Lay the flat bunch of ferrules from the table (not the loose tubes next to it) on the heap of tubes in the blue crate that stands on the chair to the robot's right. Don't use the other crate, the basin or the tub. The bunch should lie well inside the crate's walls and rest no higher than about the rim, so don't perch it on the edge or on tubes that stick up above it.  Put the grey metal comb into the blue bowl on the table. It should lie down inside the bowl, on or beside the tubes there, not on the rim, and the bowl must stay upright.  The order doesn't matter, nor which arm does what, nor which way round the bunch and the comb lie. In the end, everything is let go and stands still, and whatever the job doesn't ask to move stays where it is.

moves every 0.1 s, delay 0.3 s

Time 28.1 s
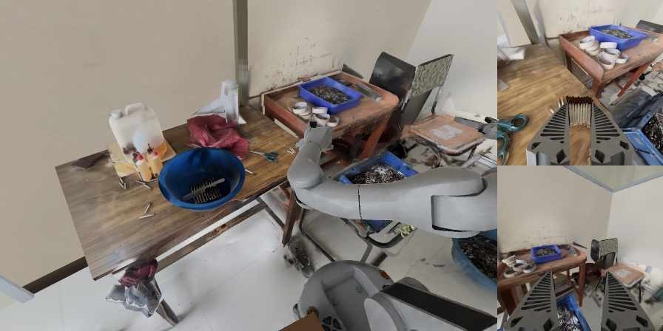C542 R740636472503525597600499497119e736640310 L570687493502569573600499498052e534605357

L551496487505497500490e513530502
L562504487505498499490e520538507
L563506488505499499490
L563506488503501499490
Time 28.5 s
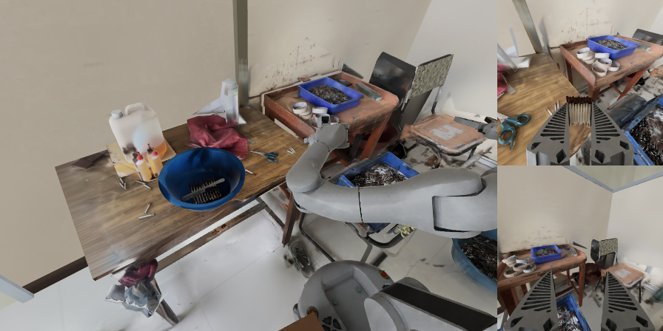C542 R740636472503525597600499497119e736640310 L582678488498564577600500502052e535609355

L562504489
L561503491501503499490e536545501
L562506490501504499490
L568527479496505498490e560561487
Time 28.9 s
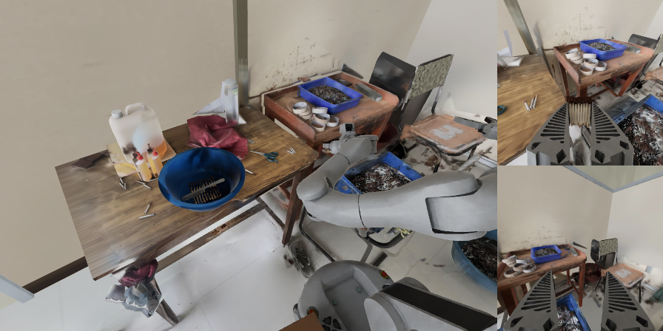C542 R740636472503525597600499497119e736640310 L605681483498560580600500503052e546624357

L570527480496506498490
L561519488498506499490
L558518491499507500490
L554520494498509500490e533513500
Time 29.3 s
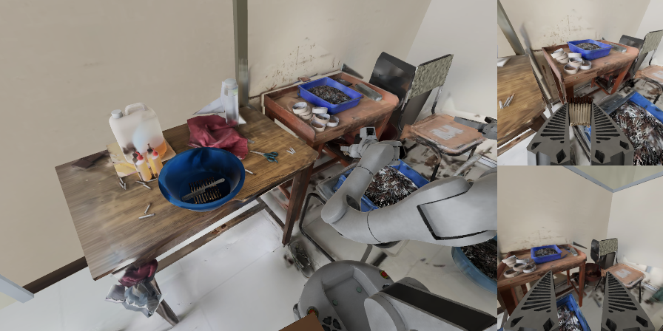C542 R740636472503525597600499497119e736640310 L628684479502560580600500497052e563642356

L553522495497511500490e532512499
L555531492496512500490
L552532494496512500490
L545530499497511501490
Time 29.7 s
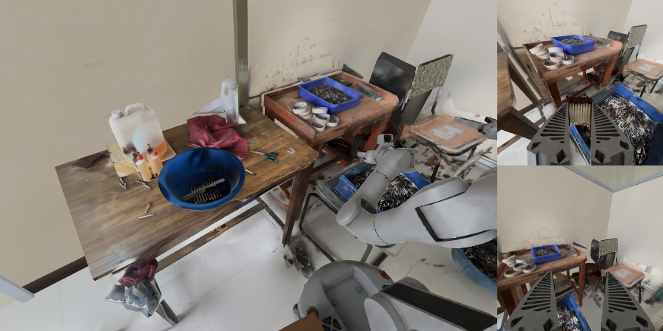C542 R740636472503525597600499497119e736640310 L649693476511562578599500485052e574646358

L543528501498511501490e520495513
L540533501498511501490e520494512
L539539499497512500490
L527540501497511501490
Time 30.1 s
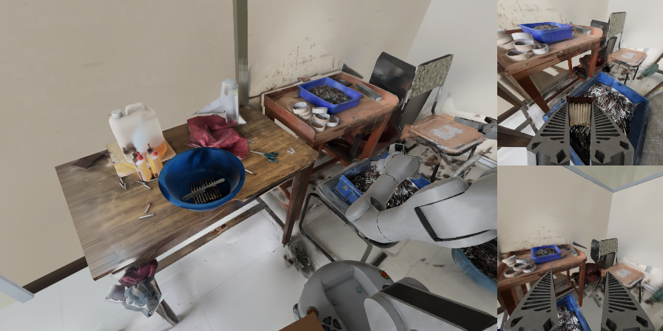C542 R740636472503525597600499497119e736640310 L669707474523566571595501469052e582645361

L515538505498509501490
L508534505499507501490
L503530505499506501490
L500523505499504501490
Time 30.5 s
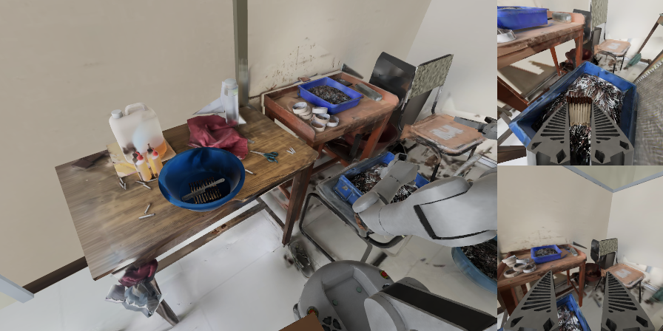C542 R740636472503525597600499497119e736640310 L682724471533570563589499454052e588642366

L499518506
L500508504e507502499
L501501503e503503497
L502500499
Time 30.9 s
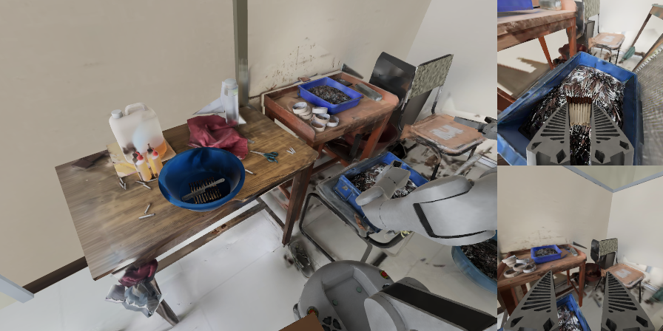C542 R740636472503525597600499497119e736640310 L682736472536571560586499450052e592640369

L502500499
hold
hold
hold
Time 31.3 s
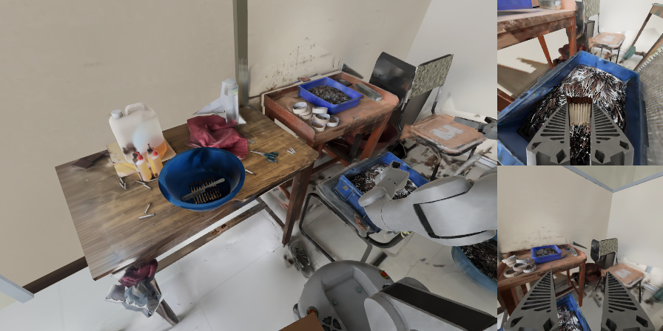C542 R740636472503525597600499497119e736640310 L682736473536571561586500449052e593640368

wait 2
L496507500
L491515499
L490519499
L491522499
L494519500
L498516500
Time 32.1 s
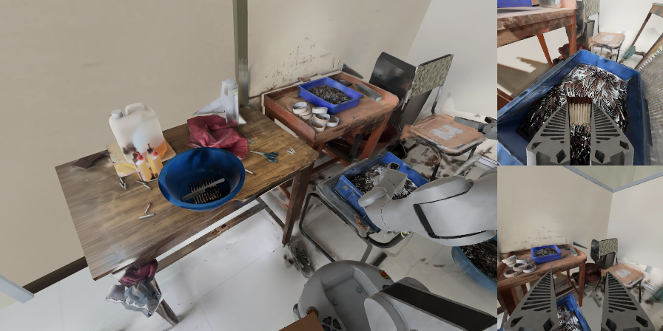C542 R740636472503525597600499497119e736640310 L680740473536571560586499449052e594640368

L500512500
L501509500
L502504500
L502501500
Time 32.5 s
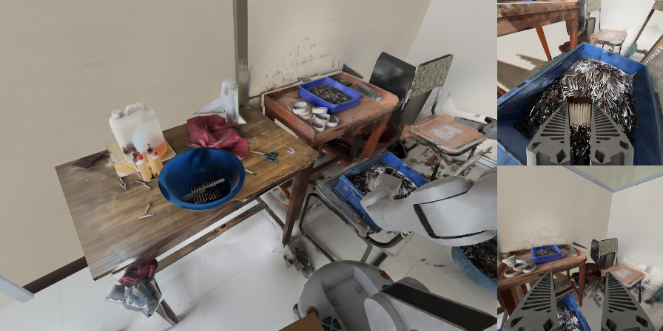C542 R740636472503525597600499497119e736640310 L678747473536571560586499449052e596640368

hold
hold
hold
hold
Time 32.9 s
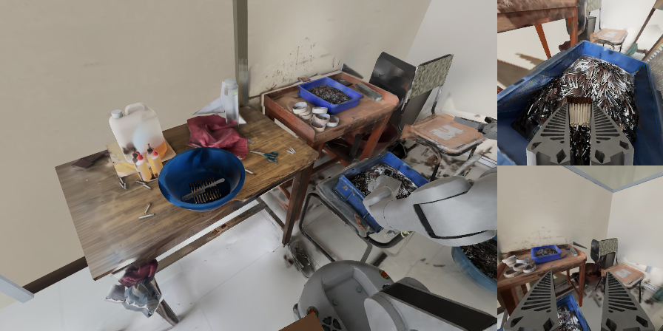C542 R740636472503525597600499497119e736640310 L678748473536571560586499449052e597640368

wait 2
L500500500501500500531
L500500500501500500531
L499500500500499500528
L499500500500499500506
hold
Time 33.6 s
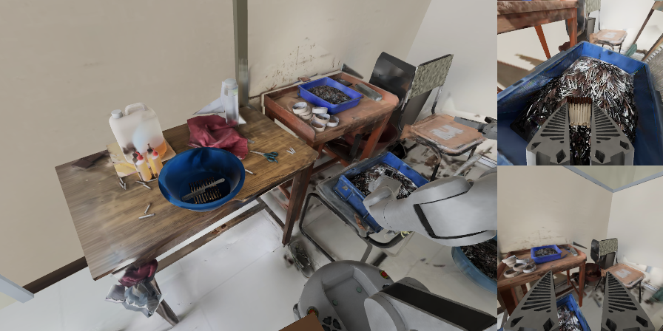C542 R740636472503525597600499497119e736640310 L679748473536570561586499449076e597640368

hold
hold
L499487500501500499500
L499474500
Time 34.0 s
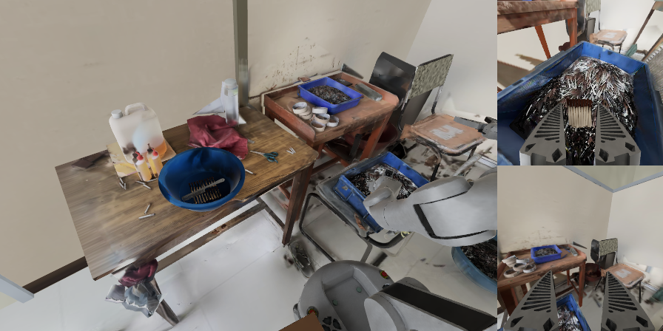C542 R740636472503525597600499497119e736640310 L679748473536570561586500450080e596641367

L497462497503500498500
L496454496504500498500
L495452493504500498500
L495451492504500498500
L495459492503500499500
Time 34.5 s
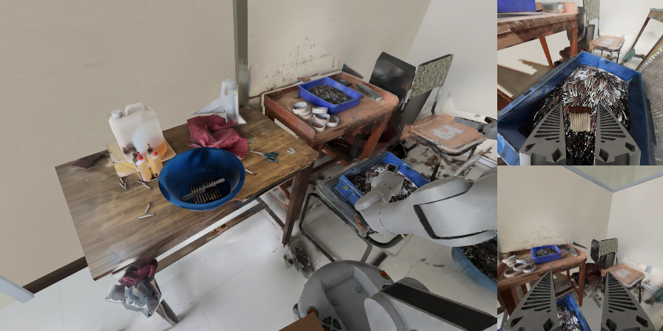C542 R740636472503525597600499497119e736640310 L678730472538566565586500450080e586643364

L496467493502500499500e488507487
L498483495e496506491
L501497495
L501502497
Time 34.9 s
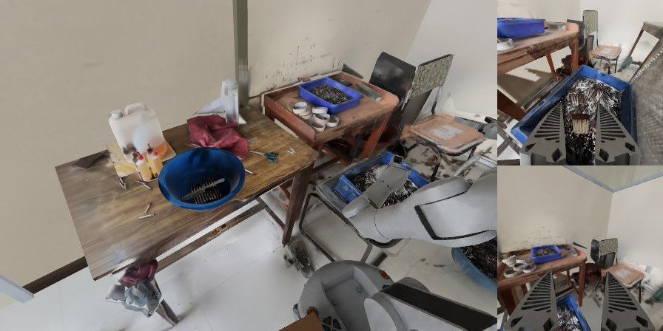C542 R740636472503525597600499497119e736640310 L677714471539563568587500450080e579645360

hold
hold
hold
hold
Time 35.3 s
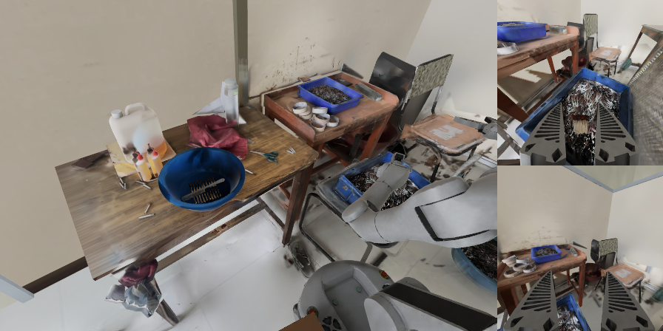C542 R740636472503525597600499497119e736640310 L677714470539563567587500450080e578646359

hold
hold
hold
hold
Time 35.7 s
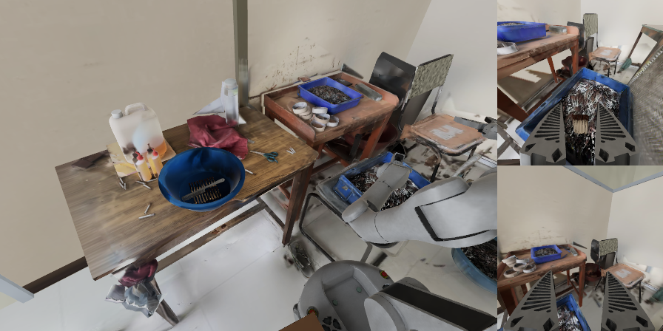C542 R740636472503525597600499497119e736640310 L677714470539563567587500450080e578646359

hold
hold
hold
hold
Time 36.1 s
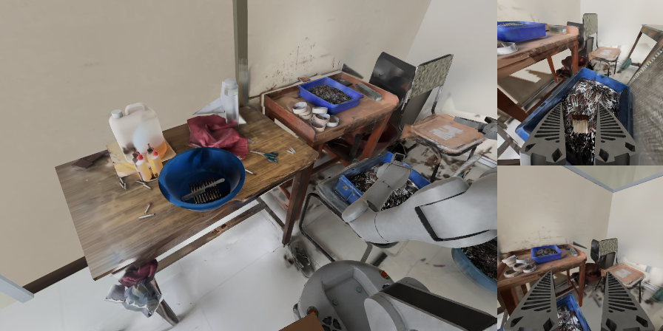C542 R740636472503525597600499497119e736640310 L677714470539563567586500450080e578646359

done
